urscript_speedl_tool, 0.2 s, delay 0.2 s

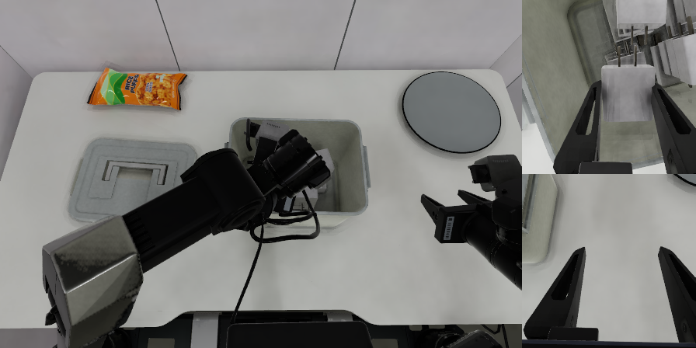R 295 497 165, -7 70 71, 100 0 10, 60. L 8 539 203, 12 88 45, 96 0 -27, 40. Camera 673, 0 92 38, 100 0 0

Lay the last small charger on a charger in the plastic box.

speedl(in_tool([0.000, 0.000, 0.000, 0.00, 0.00, 0.00]), a=5) # right
rq_move(94) # right
speedl(in_tool([0.004, 0.002, 0.000, -0.03, 0.00, -0.02]), a=5) # left
rq_move(109) # left
